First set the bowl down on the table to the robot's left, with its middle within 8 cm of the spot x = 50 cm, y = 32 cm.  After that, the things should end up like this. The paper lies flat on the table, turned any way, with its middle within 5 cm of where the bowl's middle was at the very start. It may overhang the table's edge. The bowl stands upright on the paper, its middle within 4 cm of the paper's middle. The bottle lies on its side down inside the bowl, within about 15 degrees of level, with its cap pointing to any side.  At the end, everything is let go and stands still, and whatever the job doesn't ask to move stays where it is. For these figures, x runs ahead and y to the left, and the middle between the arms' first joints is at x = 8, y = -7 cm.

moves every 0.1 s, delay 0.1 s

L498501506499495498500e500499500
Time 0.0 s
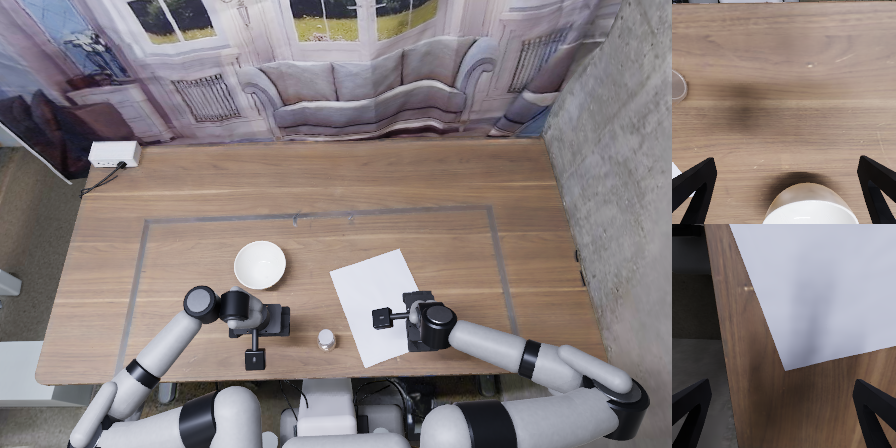C564 R544773314501600497497503600089e600685264 L453772315501600501400501498089e395716253

L492504522499482494500e500497501
L480507545499466489500e499495502
L465508562502457488500e499493502
L452505570506454489500e499492502
L450501562509461491500e499493502
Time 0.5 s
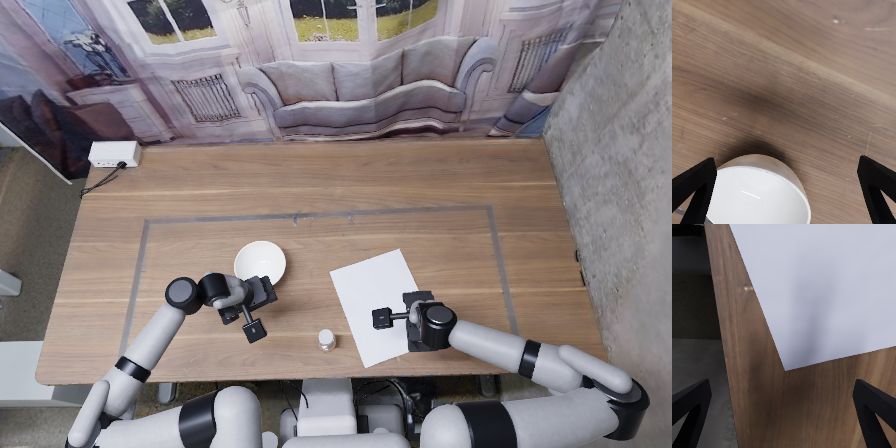C564 R544773314501600497497503600089e600685264 L441776336516598508418517446089e394714254

L460499541507474495500e499495501
L481499518503489498500e500497501
L496499505501497499500
L500498503
hold
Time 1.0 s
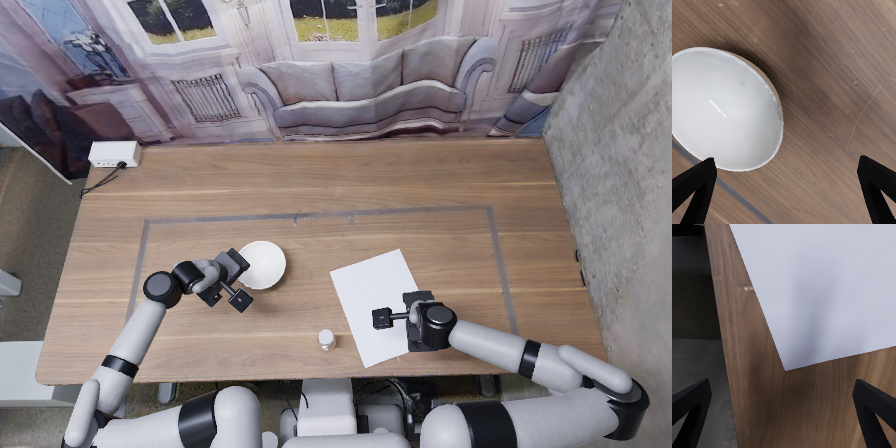C564 R544773314501600497497503600089e600685264 L431775347516597517432524431089e394712254

hold
hold
hold
hold
L500505503500500500492
L501511504500500500492
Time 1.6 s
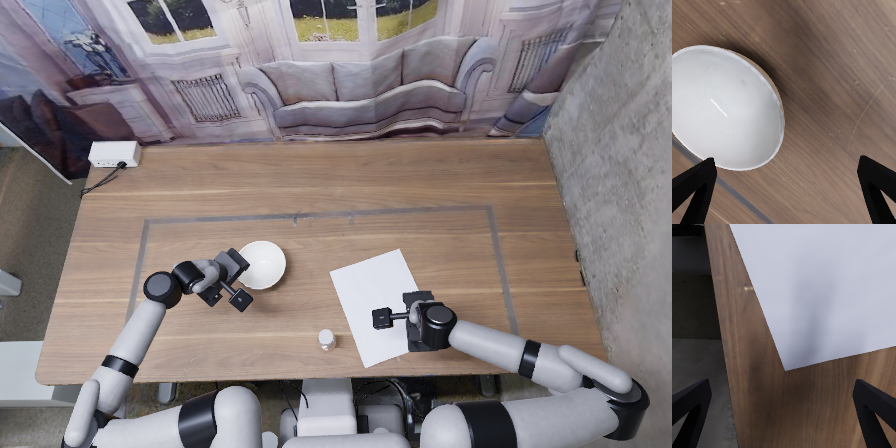C564 R544773314501600497497503600089e600685264 L430776347516597518433524430086e394713255

L502511503
L504511502500501500485
L503513503500501500485
L504516503499501500492
L504514504
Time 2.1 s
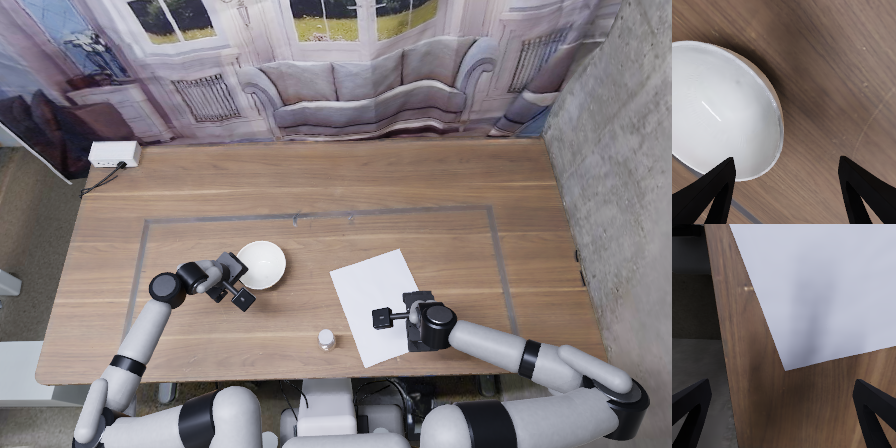C564 R544773314501600497497503600089e600685264 L431782349516597518433524430065e396718256

L503511504
L503511503500500500485
L504513503500500500485
L504515503500501500492
L504515504
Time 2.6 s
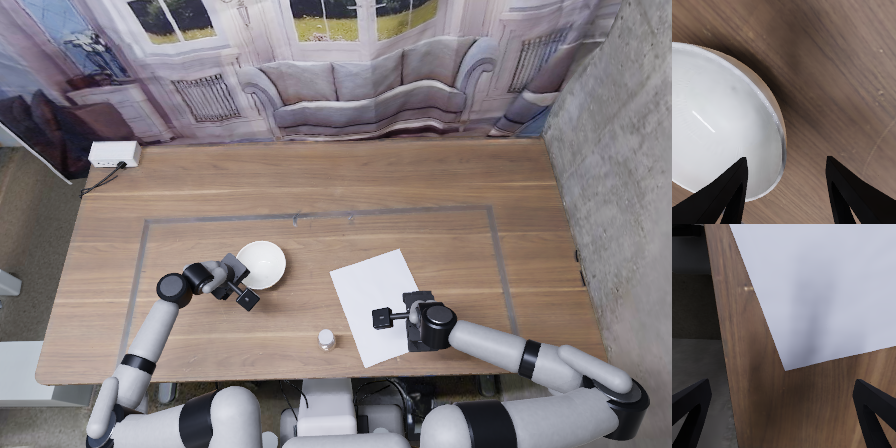C564 R544773314501600497497503600089e600685264 L432789351515597518433524430049e399723258

L504511504
L504511505500500499493
L504512504500500499493
L504510503
L504504501500501499460
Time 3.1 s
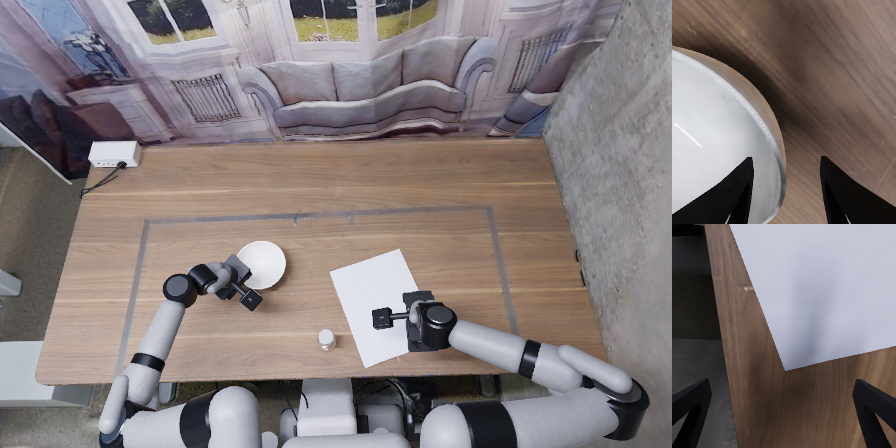C564 R544773314501600497497503600089e600685264 L433795352516597518434524429042e401727259

L502501501500501500460
L502500501501501500473
L501500500500501500494
hold
hold
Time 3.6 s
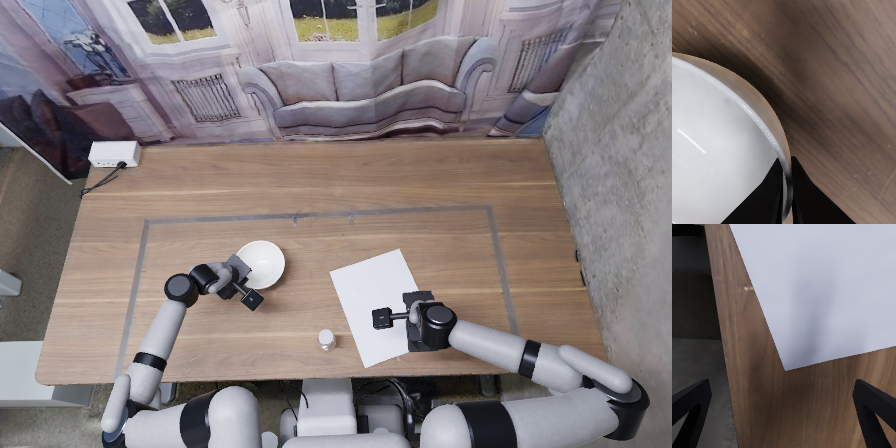C564 R544773314501600497497503600089e600685264 L433795353516597518433524430005e402728260

hold
L500495499
L498488499
L492481497
L485475496
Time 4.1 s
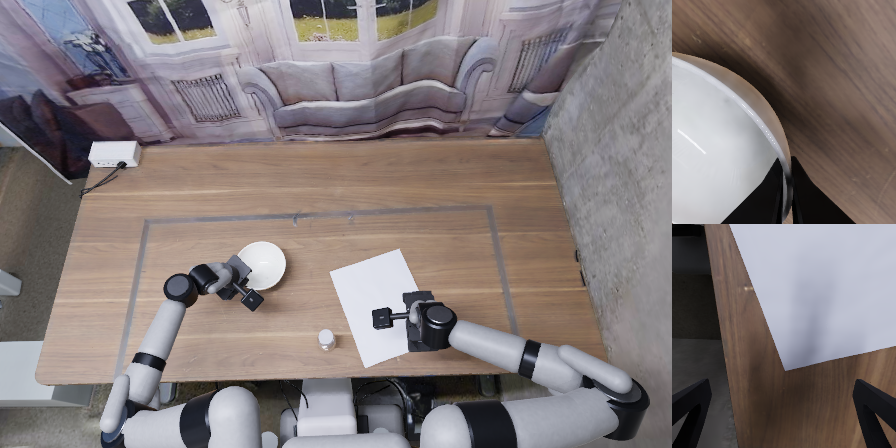C564 R544773314501600497497503600089e600685264 L433792351518597517433525430005e401726259

L483477497
L486484495
L495491496
L499495499
L502498500
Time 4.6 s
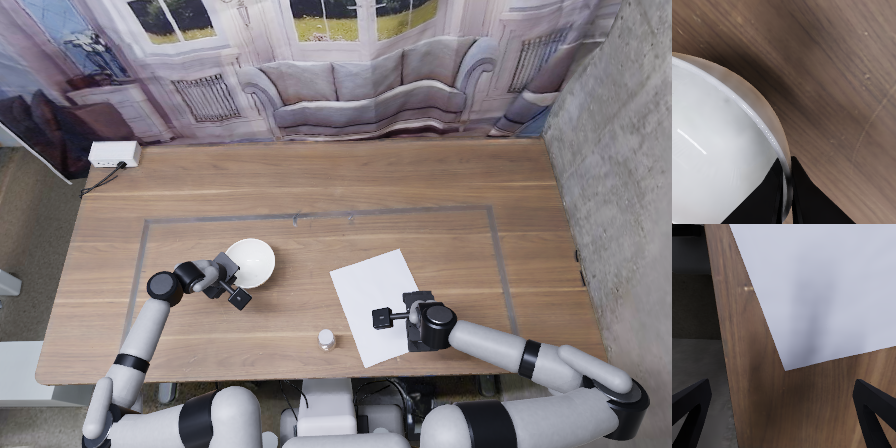C564 R544773314501600497497503600089e600685264 L428786350516597518433524430005e398721257

L502498499
L501498499
L501498500
L500498500
hold
hold
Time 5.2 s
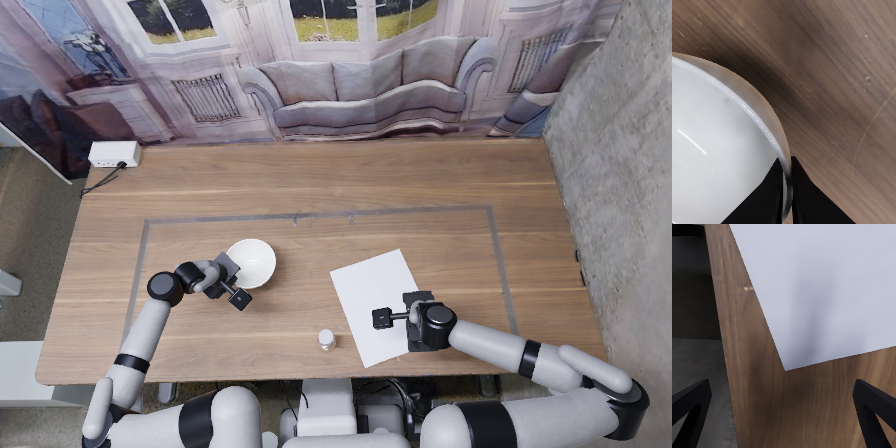C564 R544773314501600497497503600089e600685264 L428785350517597518433524430005e397720257

hold
hold
L494500498
L489500496
L485501495
L490501497
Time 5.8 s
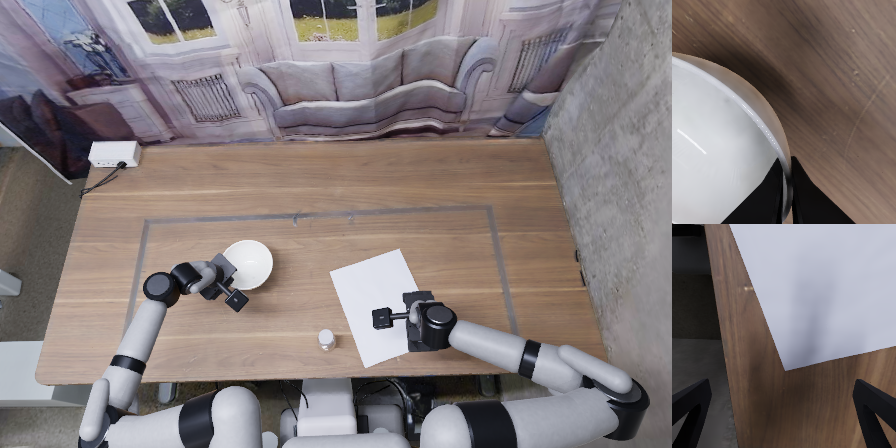C564 R544773314501600497497503600089e600685264 L425785349516597517432523430005e397719256

L489502497
L486502497
L483502496
L483502495
L484502495
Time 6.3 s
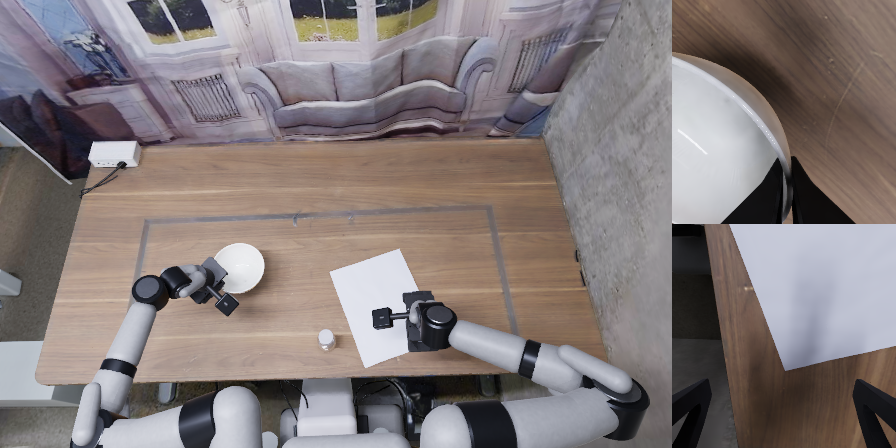C564 R544773314501600497497503600089e600685264 L419785346516597517432524431005e395716254

L486502496
L487502497
L486501497
L483502496
L483502495
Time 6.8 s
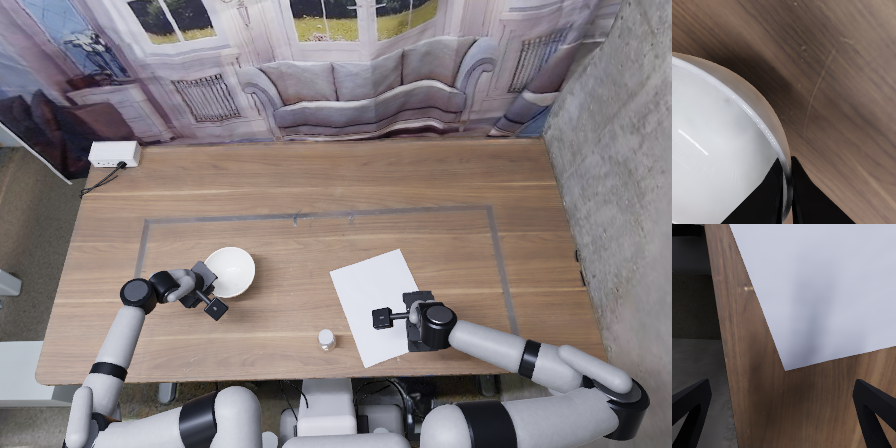C564 R544773314501600497497503600089e600685264 L413785344516597517432523431005e394713253

L484502495
L486502496
L486502497
L486503496
L484503495
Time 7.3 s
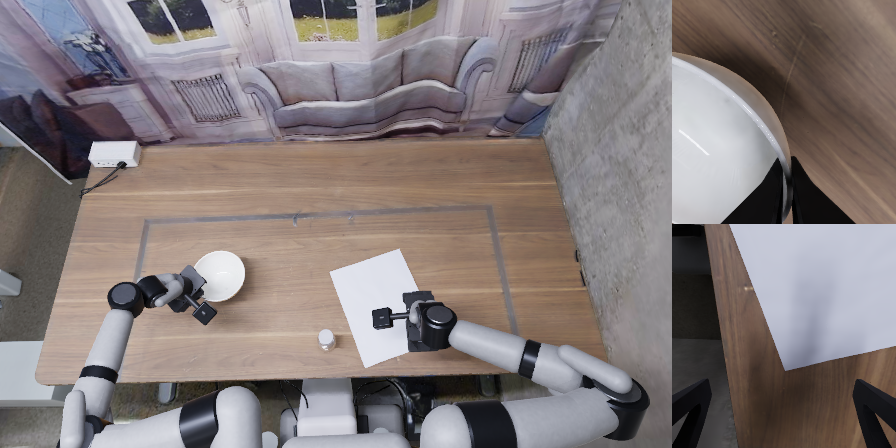C564 R544773314501600497497503600089e600685264 L407786341516597517432524431005e393711252

L484503495
L483504496
L485504497
L486505496
L486506496
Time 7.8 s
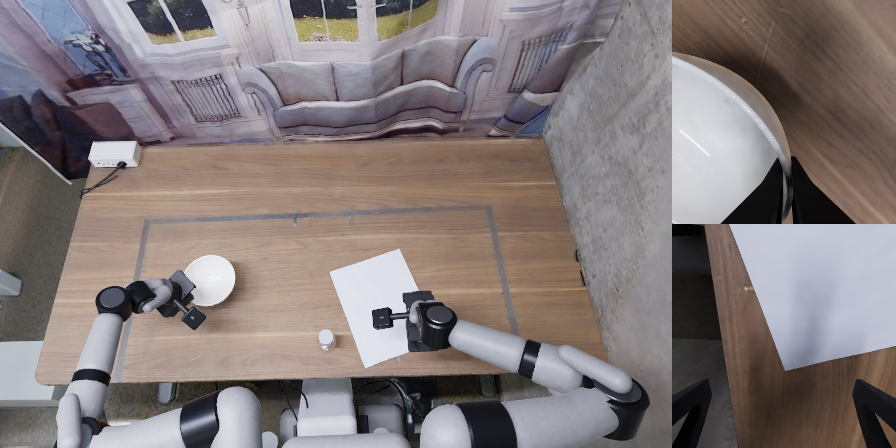C564 R544773314501600497497503600089e600685264 L401787339517597517432524430005e393710251

L484508496
L484509496
L487508497
L490508497
L492510498
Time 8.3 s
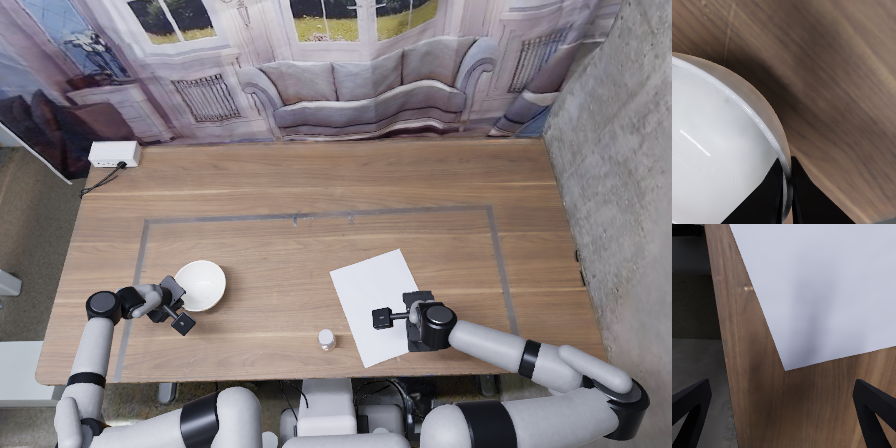C564 R544773314501600497497503600089e600685264 L394790336516597516432523430005e393712251

L492512498
L492513498
L496508500501499499526
L499504501501499499526
L500502501501500499520
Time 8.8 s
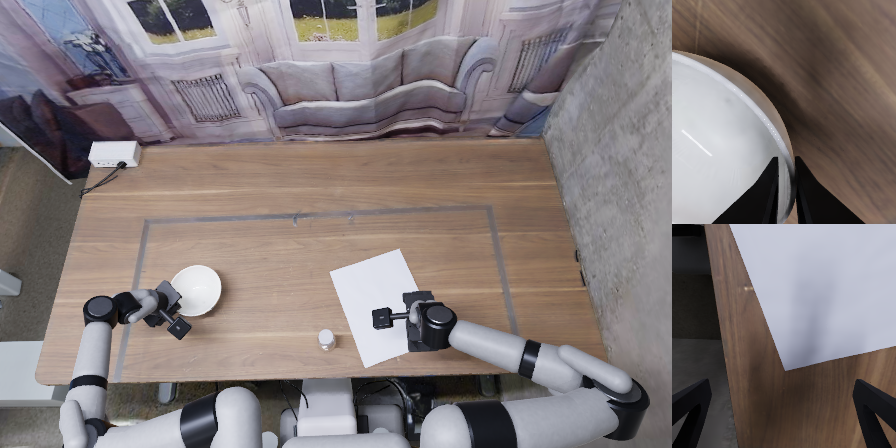C564 R544773314501600497497503600089e600685264 L391794335516597517432523430026e394715251

hold
L500502500
L498502500
L499502500
L498493498500499500509
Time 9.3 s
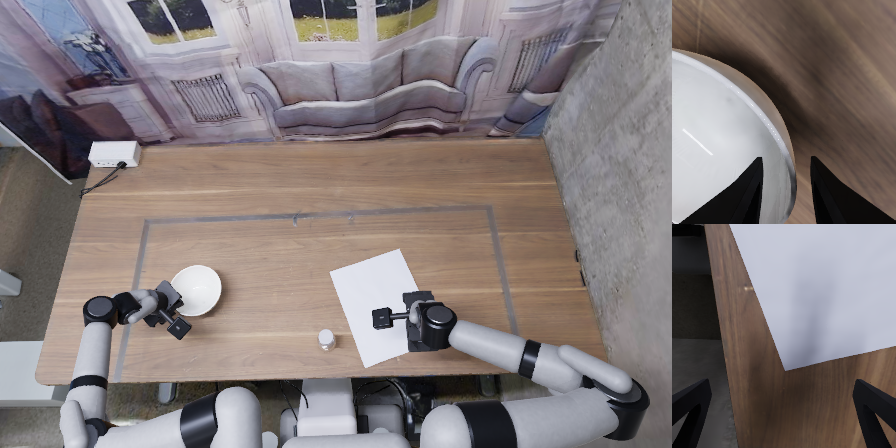C564 R544773314501600497497503600089e600685264 L391795336516597517432524430030e393712251

L498483497500500500509
L498470495500500501524
L501463494501500501520
L508466491500500501531
L513473488499500502521
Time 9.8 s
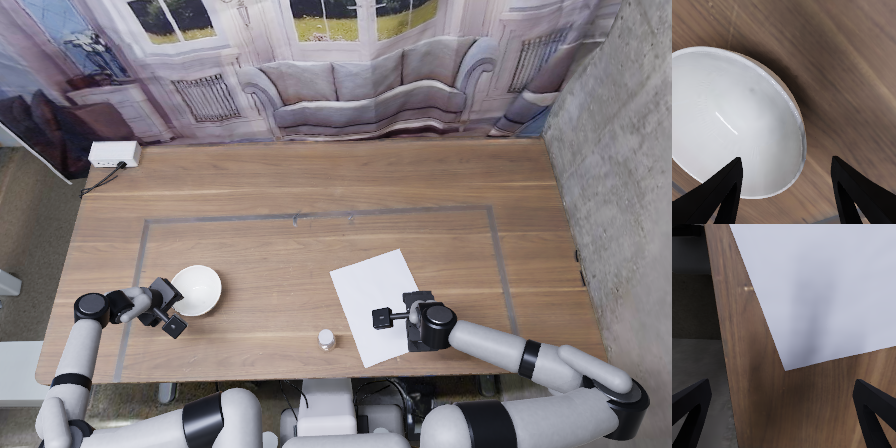C564 R544773314501600497497503600089e600685264 L393780334518596520433526430065e391698250

L514481489498501502520
L509484493499501502511
L504489500501500501506
L503495500
hold
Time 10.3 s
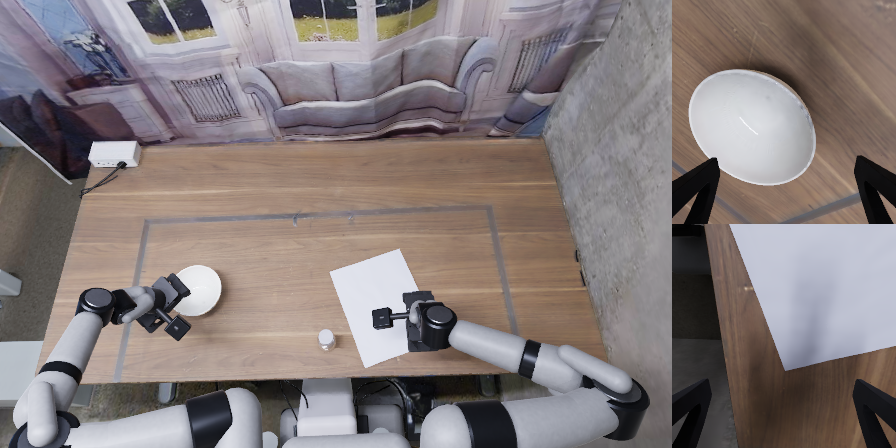C564 R544773314501600497497503600089e600685264 L397775331516597518432524431085e393682251

hold
hold
hold
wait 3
L505504497499498497500e499503499
L520515490496494488500e497512498
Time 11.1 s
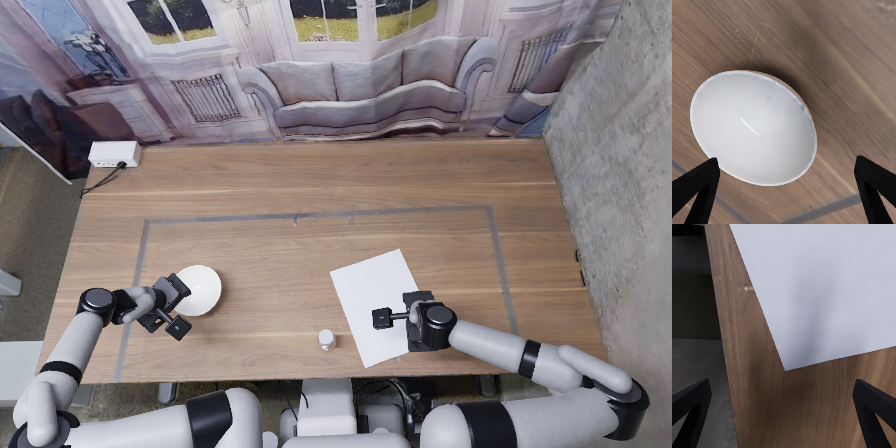C564 R544773314501600497497503600089e600685264 L398775330518597518433525430085e393684251

L542527483494488477500e496524496
L562537475490483468500e495535494
L579537474487480461500e497543495
L591523484486479458500e500547497
L594517481482479458500e503548498
